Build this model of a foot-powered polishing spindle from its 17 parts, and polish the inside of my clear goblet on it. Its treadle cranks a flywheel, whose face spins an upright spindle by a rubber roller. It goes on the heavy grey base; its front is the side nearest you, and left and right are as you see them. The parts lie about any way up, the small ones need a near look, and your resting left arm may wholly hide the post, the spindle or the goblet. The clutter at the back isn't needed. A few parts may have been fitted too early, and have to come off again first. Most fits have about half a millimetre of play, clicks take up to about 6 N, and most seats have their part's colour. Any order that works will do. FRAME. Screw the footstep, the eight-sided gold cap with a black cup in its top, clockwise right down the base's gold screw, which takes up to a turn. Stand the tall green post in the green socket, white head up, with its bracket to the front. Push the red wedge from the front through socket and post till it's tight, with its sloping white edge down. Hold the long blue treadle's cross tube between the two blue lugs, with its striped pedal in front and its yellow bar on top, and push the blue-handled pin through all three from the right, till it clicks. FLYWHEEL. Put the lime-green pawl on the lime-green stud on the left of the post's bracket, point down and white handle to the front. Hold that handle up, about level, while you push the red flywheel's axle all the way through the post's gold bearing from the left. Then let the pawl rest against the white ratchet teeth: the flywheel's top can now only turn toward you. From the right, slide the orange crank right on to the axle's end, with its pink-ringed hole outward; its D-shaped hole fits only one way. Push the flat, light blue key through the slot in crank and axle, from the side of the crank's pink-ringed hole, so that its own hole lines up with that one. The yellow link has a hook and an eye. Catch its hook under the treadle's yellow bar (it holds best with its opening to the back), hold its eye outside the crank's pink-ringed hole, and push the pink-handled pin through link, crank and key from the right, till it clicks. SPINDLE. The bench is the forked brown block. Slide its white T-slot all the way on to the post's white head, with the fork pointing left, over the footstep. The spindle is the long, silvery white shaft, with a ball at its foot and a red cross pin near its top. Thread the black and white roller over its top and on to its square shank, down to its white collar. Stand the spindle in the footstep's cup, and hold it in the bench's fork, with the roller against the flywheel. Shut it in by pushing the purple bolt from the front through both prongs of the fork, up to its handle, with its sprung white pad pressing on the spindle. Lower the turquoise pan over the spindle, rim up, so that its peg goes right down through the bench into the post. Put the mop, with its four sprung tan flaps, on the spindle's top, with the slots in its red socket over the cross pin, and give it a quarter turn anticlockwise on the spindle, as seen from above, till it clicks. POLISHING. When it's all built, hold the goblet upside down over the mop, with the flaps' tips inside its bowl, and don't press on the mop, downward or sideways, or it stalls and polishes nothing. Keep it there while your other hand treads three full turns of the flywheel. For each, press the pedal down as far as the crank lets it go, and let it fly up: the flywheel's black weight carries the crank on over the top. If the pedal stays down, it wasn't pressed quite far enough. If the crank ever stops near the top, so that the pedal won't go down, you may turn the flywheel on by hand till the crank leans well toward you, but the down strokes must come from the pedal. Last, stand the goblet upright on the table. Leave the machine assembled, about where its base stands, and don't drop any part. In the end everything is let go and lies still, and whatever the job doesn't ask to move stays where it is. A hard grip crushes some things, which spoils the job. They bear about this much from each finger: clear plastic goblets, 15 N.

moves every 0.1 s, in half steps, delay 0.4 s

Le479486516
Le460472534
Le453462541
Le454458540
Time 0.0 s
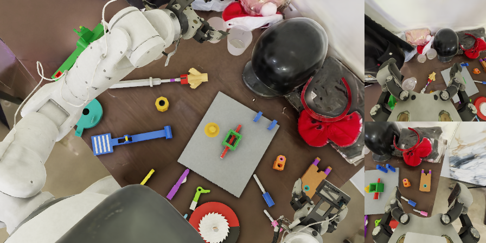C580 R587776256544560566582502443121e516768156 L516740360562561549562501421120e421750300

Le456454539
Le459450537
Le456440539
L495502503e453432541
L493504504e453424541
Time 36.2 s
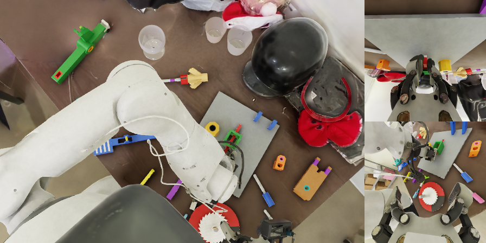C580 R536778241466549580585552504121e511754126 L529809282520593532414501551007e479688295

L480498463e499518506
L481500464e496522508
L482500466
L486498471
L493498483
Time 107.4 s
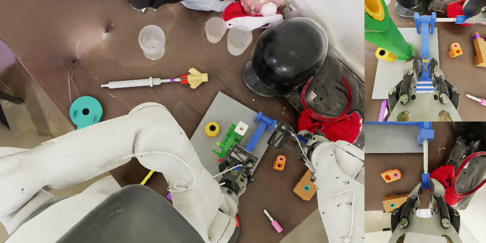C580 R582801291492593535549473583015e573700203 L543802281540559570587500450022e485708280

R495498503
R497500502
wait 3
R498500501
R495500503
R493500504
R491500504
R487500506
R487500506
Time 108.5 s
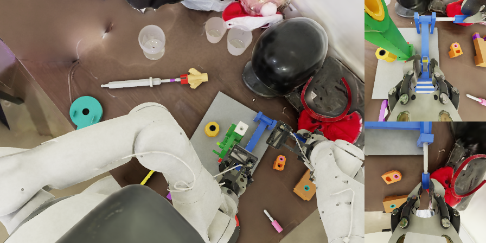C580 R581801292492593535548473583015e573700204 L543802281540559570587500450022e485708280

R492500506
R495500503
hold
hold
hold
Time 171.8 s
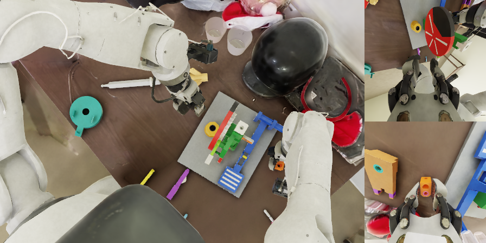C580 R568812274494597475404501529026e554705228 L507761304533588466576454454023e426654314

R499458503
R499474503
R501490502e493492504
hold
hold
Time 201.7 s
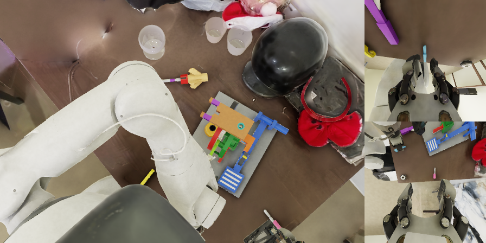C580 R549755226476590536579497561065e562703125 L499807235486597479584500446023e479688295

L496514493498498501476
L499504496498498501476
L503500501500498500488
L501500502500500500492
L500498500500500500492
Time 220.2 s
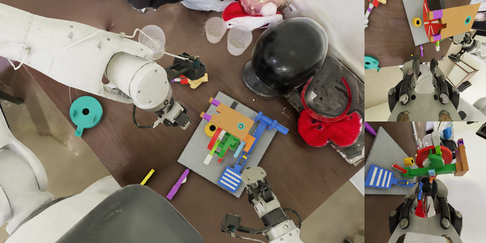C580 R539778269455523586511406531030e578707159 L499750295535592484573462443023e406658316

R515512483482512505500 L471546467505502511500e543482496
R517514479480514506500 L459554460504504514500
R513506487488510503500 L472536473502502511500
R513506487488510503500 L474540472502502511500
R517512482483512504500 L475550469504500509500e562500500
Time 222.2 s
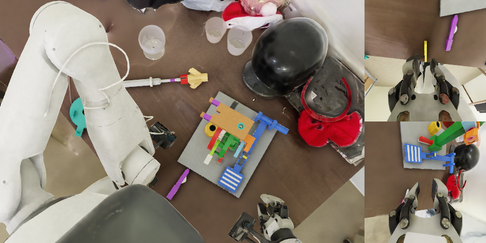C580 R553791251478567571543441568030e574701143 L474796267503600499579497438023e451673316

R524518472473518506500 L501504497
R531520470471520507500
R529518471471520507500
R531520470468520507500
R529520471468520507500
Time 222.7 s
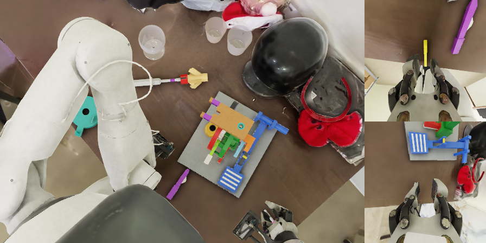C580 R557795245482578560553456572030e574700143 L472806263499600501579501438023e459683314

R530518473473518506500
R525514476477516505500
R521512481481512503500
R512506492488506501500
R511504495491506501500
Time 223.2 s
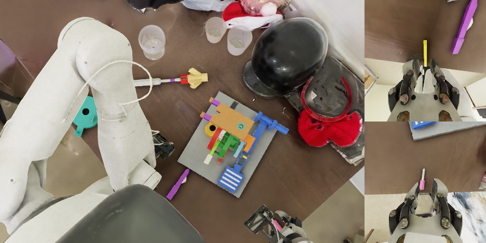C580 R563801236485591539569482570030e575699147 L472806263499600501579501438023e459683314

R512506492491506501500
R513506491491506501500
R511506491491506501500
R511506491489506502500
R509506489489506502500
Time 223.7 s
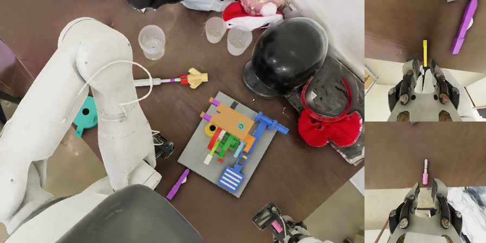C580 R566804232485595527575493565030e577698151 L472806263499600501579501438023e459683314

R509506492494506502500
R504504495
R502504496
hold
hold
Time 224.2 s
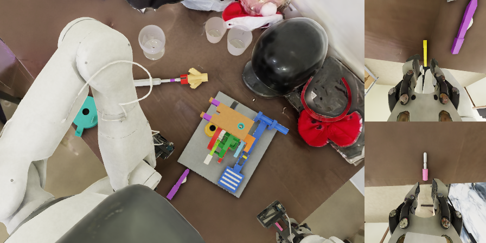C580 R569805230484597520579500562030e578697153 L472806263499600501579501438023e459683314

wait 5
R495520503
R490540507
R492532503
R494522499
R498520504
R498514501500498500470
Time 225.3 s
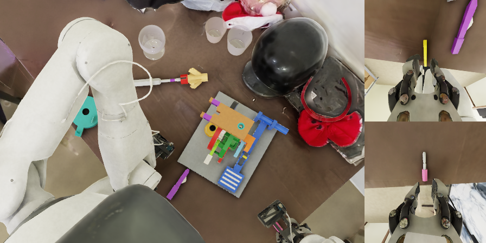C580 R568808230484597520580500560030e578698155 L472806263499600500579501438023e459683314

R500504500500498500470
R503500501500500500483
R501500502500500500489
R500500500500500500489
R500500500500500500489
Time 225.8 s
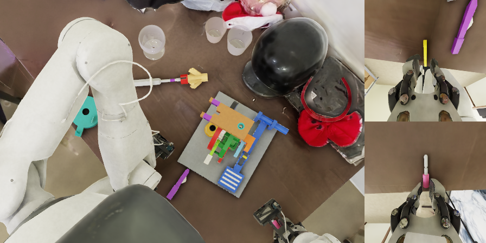C580 R567813231484597520579501561015e579700159 L472806263499600500579501438023e459683314

R500486500
R500470500
R501460504
R502458506
R502474506
R503488505
R501496502
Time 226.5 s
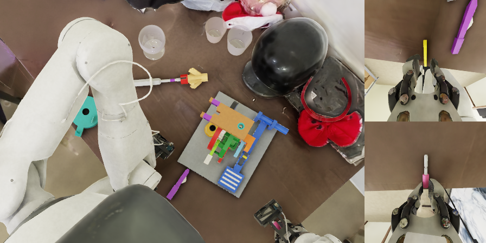C580 R567810230483597519579502561013e579699157 L472806263499600500579501438023e459683314

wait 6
L499522498
L499544498
L496534501
L497522502
L501520502
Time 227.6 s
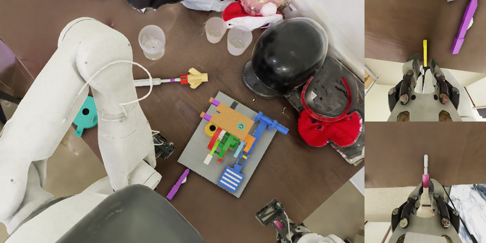C580 R567806231484597520579501561012e578697155 L472807263500600500579501438023e460684314

L499514503501500502477
L498506501500500500477
L498502501500500500488
L498500501500500500494
L498500501500500500494
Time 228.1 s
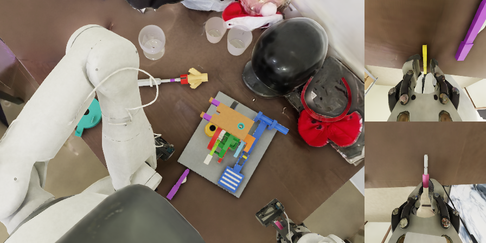C580 R567806231484597520579501561012e578697155 L472814263499600500579501439018e461690313

L498500501500500500493
L498486501
L500470500
L503462501
L506460501
L504476502
L506490501
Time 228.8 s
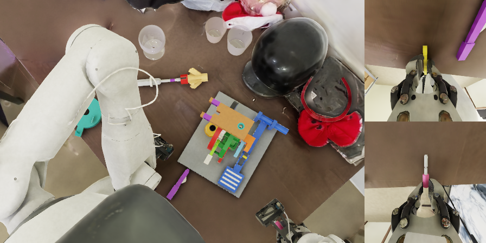C580 R567806231484597520579501561012e578697155 L471813263499600500579501439007e461689314

hold
hold
R479480509496504508490 L507496514502506492493
R457460519494508516490 L514494529504510481493
R450450526495506518490 L512494536504508478493
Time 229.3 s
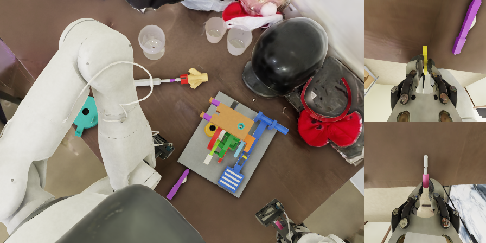C580 R567806231484597520579501561012e578697155 L472807263499600500579501439007e459684314

R469470515497504509490 L504496524504504488493
R471470517497504509490 L502496521505504489493
R457460519494508516490 L511494524507508481493
R452450525495508518490 L509492528507508478493
R472470516497504509490 L502494518506506487493
R471470514497504509490 L503494515506504487493
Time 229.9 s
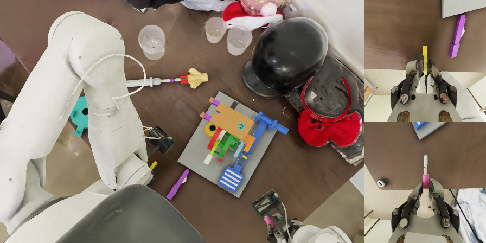C580 R558797234473595516582514556012e578694158 L475806268513599503574492433007e455682316

R457460519493508514490 L509492518508506480493
R450452526494508516490 L506492520508508480493
R469470515497504509490 L499496510504504488493
R471470514497504509490 L501494512506504487493
R459460518494508516490 L508488512508506483493
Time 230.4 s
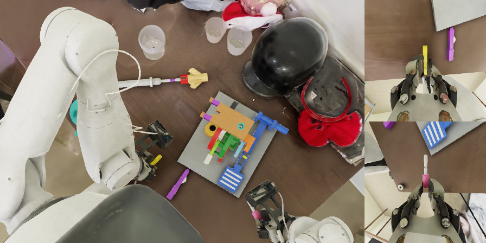C580 R548788238462591514583528549012e579692161 L478804274530595507568484428007e453681318

R451452523495508518490 L504488514509506482493
R471472514497504509490 L503494508506504487493
R469472515497504509490 L499494506507504488493
R457460519494508516490 L508486509509506482493
R451452523495508518490 L506486508508506480493
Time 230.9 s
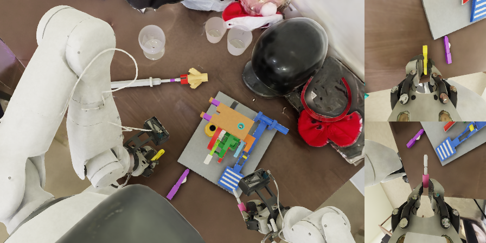C580 R537777243450586512581541541012e579689165 L480801277545589511560479423007e451683319

R471472514497504509490 L502492506504504488493
R470472513497504509490 L501492504507504488493
R457460519494508516490 L512482507509506482493
R454456521494508516490 L508484504509506482493
R471472514497506509490 L503490505507504488493
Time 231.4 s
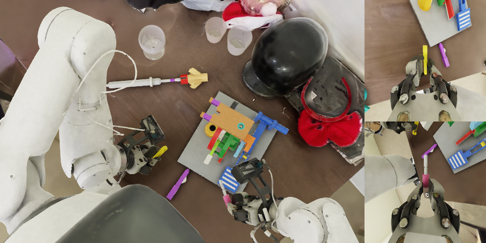C580 R527768248440579512578553534012e579687169 L482798280559580515553476419007e451686319

R476476511497504507490 L502494503506502491493
R473476510497504509490 L508488504507502488493e474520512
R473478510497502509490 L506490501506504491493e467518515
R481484508497502507490 L505492504504500492493
R486488507498502504490 L506492501503500493493
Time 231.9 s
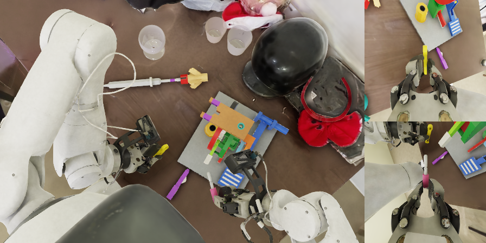C580 R518759251433573513573563527012e579685172 L484795281569570517546475415007e450690320

R487490506498504504490 L503494501503502493493
R489492505 L504494502503502493493e464512514
R491492504498502504490 L502496503e455512515
R489492505 L502496503502498496493
R491492504499502503490 L506494501
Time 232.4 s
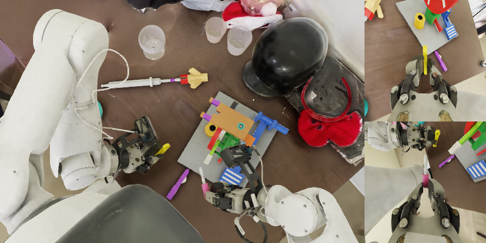C580 R513754254428569513570568523012e579685174 L485792281575564518543475413007e446693322

R493494504 L503496501501502497493
R497498502 L503496501e471506507
Le471508507
hold
hold
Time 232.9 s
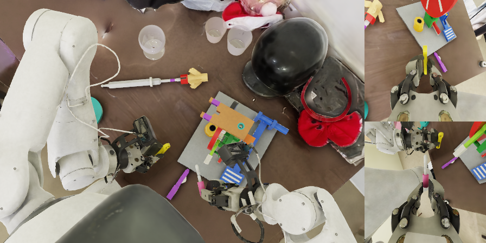C580 R511752255427567514568570521012e579684175 L486791281577561519541476412007e440696324

hold
Le468510507
Le440518511
L498502504e430522510
Le425522506
Le418524504
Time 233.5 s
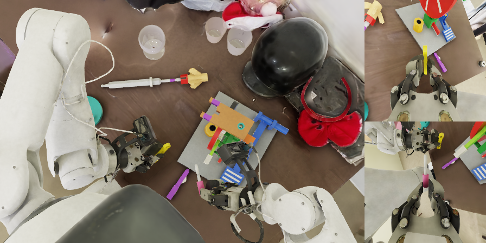C580 R510752255427567514568570521012e579684175 L486791281577561518540476412007e436696325

L499500506e411526499
L500500507e406528495
L497500509e404530489
L495500511e404530485
L495500511e405530479
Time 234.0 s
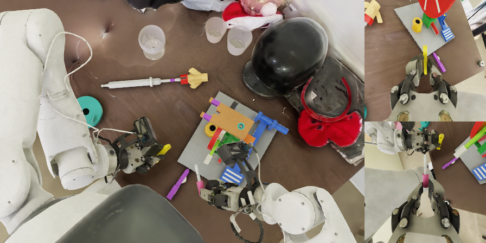C580 R510752255427567514568570521012e579684175 L486791281578561517540475412007e422700327

L496500512e406532474
L494500513e407532468
L493502514506498501493e408530463
L491502516506498501493e412530458
L489504517505498504493e414528454
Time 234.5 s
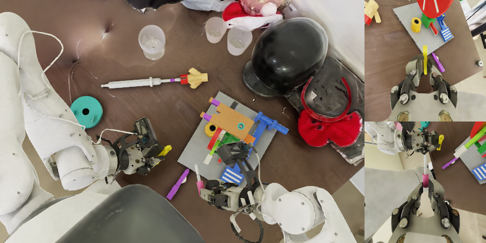C580 R510752255427567514568570521012e579684175 L487791280578560517539474412007e405706324

L491506518505498504493e416528450
L489504517507498503493e421528447
L488504515507500503493
L490506514505500504493
L493504514505500504493e456512469
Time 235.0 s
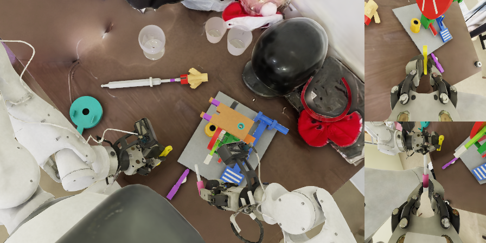C580 R510752255427567514568570521012e579684175 L487790280578560517540473412007e390712318

L493502514505500504493e457512468
L488504515505500504493
L492502510
L497500507
L497500507
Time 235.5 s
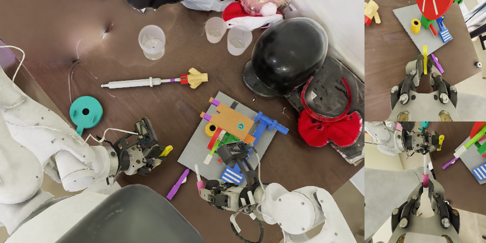C580 R510752255427567514568570521012e579684175 L487791280578560518540473413007e385715315

L498500504
hold
R479480509497504509490 L506488501506502491493
R459460518494508516490 L514476503512506482493
R449452522493508519490 L512476504513506480493
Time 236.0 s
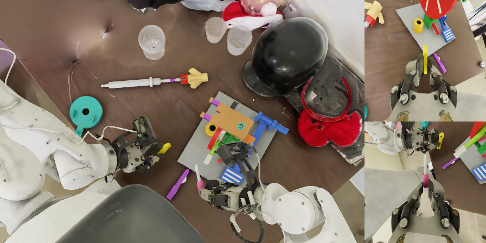C580 R510752255427567514568570521012e579684175 L486791282577560519541475412007e381715312

R466470510496504512490 L504488502507502488493
R466470510496504512490 L504486499508502490493
R454458518494508516490 L512472499512506482493
R447450521495508518490 L512470499513506480493
R466470510498504511490 L506486501507504488493
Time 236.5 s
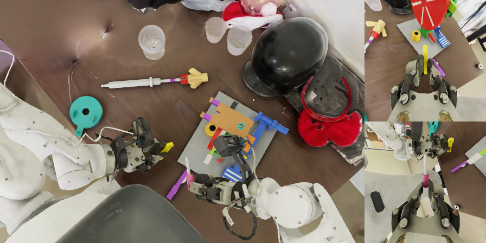C580 R503745258421559515561578514012e578684178 L489786282585549520535477409007e380715311

R488490501 L511474498511504483493
L518452498517508472493
L518444495519510468493
L519442497519508468494
L518438495519508468494
